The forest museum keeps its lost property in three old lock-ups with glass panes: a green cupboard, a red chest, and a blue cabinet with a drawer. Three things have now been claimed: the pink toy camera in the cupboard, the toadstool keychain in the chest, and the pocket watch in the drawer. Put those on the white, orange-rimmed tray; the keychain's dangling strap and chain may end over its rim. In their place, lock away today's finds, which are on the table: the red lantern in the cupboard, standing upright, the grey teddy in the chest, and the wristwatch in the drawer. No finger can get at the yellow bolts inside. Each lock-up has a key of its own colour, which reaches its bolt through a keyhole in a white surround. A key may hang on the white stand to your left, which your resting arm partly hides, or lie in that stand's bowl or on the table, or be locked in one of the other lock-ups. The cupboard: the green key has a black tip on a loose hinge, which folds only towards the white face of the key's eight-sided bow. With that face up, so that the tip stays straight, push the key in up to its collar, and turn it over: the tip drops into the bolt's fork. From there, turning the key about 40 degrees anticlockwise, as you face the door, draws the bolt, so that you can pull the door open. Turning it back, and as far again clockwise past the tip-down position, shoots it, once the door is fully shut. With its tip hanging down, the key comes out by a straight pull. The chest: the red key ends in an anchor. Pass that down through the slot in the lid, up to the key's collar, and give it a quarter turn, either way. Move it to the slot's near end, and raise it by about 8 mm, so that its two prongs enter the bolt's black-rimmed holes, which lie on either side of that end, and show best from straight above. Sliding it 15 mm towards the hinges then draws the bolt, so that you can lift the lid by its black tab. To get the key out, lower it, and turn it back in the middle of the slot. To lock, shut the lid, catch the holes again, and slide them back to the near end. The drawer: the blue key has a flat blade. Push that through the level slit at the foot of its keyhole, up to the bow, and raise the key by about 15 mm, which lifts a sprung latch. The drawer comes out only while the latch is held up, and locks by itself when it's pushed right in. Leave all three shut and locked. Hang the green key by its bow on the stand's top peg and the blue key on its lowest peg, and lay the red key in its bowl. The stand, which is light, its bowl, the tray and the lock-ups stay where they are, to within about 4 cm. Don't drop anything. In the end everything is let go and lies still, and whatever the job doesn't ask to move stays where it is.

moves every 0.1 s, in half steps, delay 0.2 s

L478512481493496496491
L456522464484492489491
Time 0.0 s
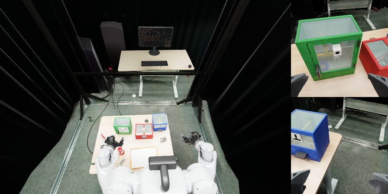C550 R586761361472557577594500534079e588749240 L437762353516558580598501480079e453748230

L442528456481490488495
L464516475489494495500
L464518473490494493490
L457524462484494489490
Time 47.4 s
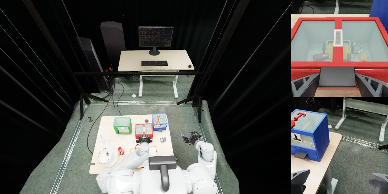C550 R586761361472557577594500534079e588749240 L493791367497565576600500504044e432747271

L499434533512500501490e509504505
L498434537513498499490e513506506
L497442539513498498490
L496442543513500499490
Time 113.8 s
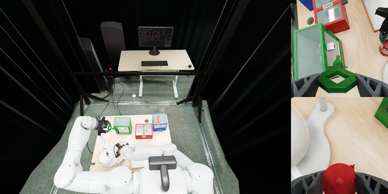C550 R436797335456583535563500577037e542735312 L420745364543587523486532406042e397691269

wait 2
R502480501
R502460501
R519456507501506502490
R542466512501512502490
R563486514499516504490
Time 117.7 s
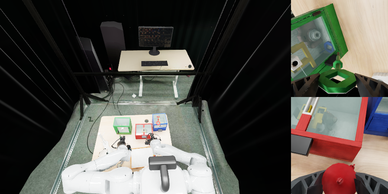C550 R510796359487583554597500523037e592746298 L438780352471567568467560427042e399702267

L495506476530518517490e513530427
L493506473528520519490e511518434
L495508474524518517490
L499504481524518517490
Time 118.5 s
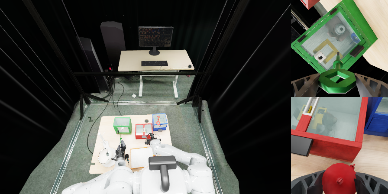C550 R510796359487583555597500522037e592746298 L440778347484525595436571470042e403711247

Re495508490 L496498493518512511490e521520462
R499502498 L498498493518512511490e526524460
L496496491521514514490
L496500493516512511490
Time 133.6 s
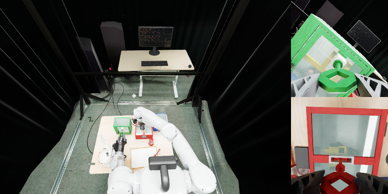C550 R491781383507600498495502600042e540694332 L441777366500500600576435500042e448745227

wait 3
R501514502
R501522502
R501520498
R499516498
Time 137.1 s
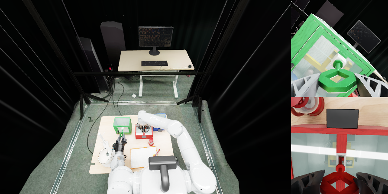C550 R492786383502600506400502496042e550690337 L441777366500500600576435500042e448745227

R500500485
R498500491
R498498491
R499498489
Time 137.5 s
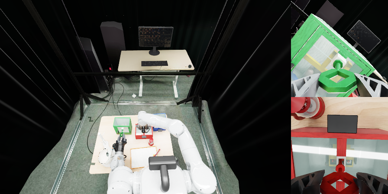C550 R492785381502600506400502496042e552689337 L441777366500500600576435500042e448745227

R499500487
R499500487
R498500491
R498500493
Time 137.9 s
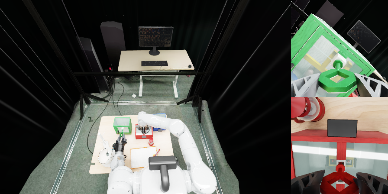C550 R492785379502600507400502496042e553688337 L441777366500500600576435500042e448745227

R498500493
R498502493
R497502495
R497502495
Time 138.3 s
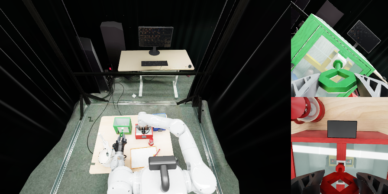C550 R492785379502600507400502496042e553688337 L441777366500500600576435500042e448745227

R497502495
R498502493
R498502493
R497502495
R497502495
R497502495
R497502495
R497502495
R499504498
R498508499
R498512499
R499512498
R499508498
R498504499
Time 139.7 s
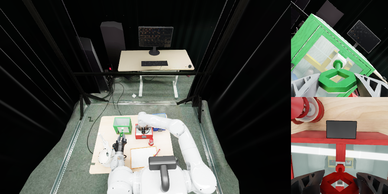C550 R492787379501600506400502496042e552689337 L441777366500500600576435500042e448745227

R498502506
R499500512
R499500516
R501498519
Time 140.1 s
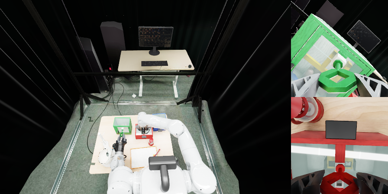C550 R492787379502600506400502495042e552690337 L441777366500500600576435500042e448745227

R501498517
R500498515
R501500513
R500498508502544499490
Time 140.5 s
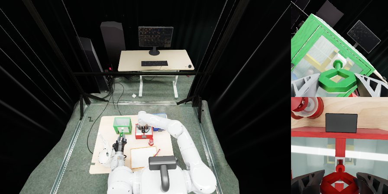C550 R492787382501600506400502495042e550691336 L441777366500500600576435500042e448745227

R500498506502590499490
R497498503500602500490e482534491
R497500503500602500490e481536488
R498500501499604502490
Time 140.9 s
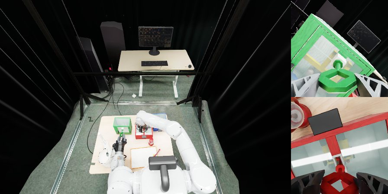C550 R492787383505600505407503537042e547693335 L441777366500500600576435500042e448745227

R498500501501604502490
R498500506502604501490
R498500506500602500490
R499500504500558500490
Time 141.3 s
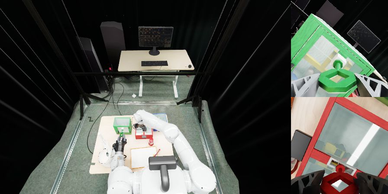C550 R491787383507600501461502592042e542699333 L441777366500500600576435500042e448745227

R501500504502514501490
R503498505
R503498505
R503496505
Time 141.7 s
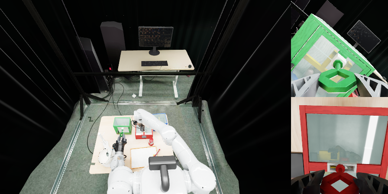C550 R491787383507600498495502600042e538701331 L441777366500500600576435500042e448745227

R503496505
R503496505
R502496507
R502498507
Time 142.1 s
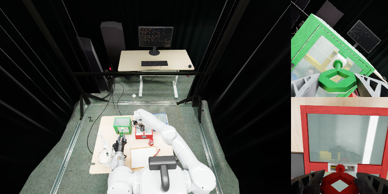C550 R491787382507600498495502600042e539701331 L441777366500500600576435500042e448745227

R503498505
R503498505
R503498505
R503498505
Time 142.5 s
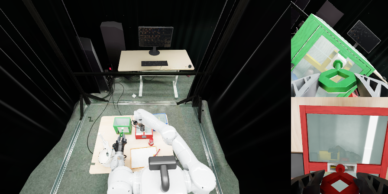C550 R491787383506600498495502600042e539701331 L441777366500500600576435500042e448745227

R503498505
R503498505
R503494505
R504488507
R504484507
R504482507
R505480506
R505480506
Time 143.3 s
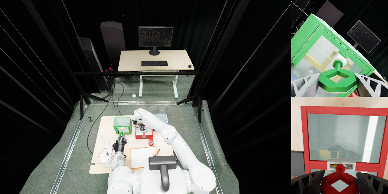C550 R491786383506600498495502600042e539700331 L441777366500500600576435500042e448745227

R504480507
R504480507
R503488505
R503494505
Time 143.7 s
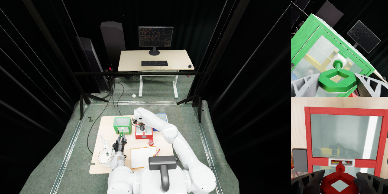C550 R491782383506600498495502600042e541698332 L441777366500500600576435500042e448745227

R505496506
R505496506
R503496505
R503498505
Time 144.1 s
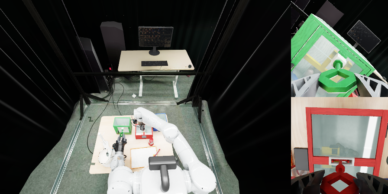C550 R491781383506600498495502600042e541697333 L441777366500500600576435500042e448745227

R503498505
R503498505
R503498505
R503498505
R503498505
R501498502
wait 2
R501498504
R501498504
hold
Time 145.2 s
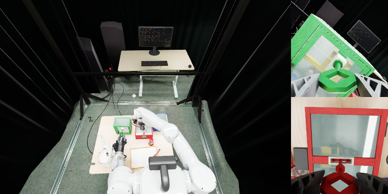C550 R491781383506600498495502600042e541697333 L441777366500500600576435500042e448745227

hold
hold
R502478501
R504458501
R505456512502502509490
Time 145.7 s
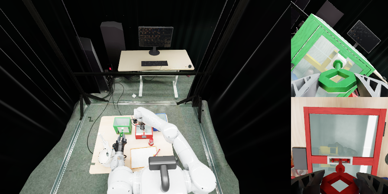C550 R491781383507600499495502600042e542697333 L441777366500500600576435500042e448745227

R506464516503504518490
R512482524507506527490
R511494528507508533490
R513500520506508535490
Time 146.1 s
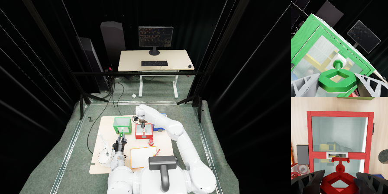C550 R492773386498600501497499600042e551694336 L441777366500500600576435500042e448745227

R511502513508508536490
R508500502508510536490
R506498495509510534490
R502496486511510532490e586548475
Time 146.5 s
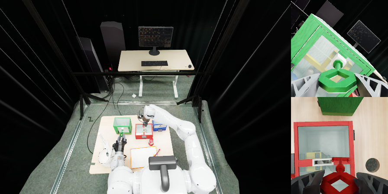C550 R494772391470595511505490599042e573701337 L441777366500500600576435500042e448745227

R500496477514512531490e581552465
R500494471516512530490
R497494466516512530490
R498494464514512529490 L499498502500502523490
